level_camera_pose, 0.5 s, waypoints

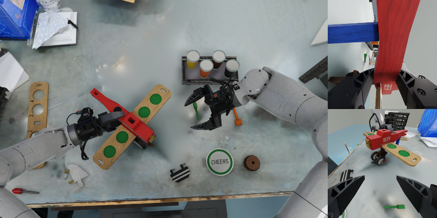R 102 892 303, -77 61 -18, -22 0 97, 82. L -140 891 298, 93 -4 37, -4 -100 -2, 46. Camera 1026, 0 94 34, 100 0 0
R525723326423561482478500597082 L465723325593496537496400498046

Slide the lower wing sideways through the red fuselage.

L465729324593500537500400500000
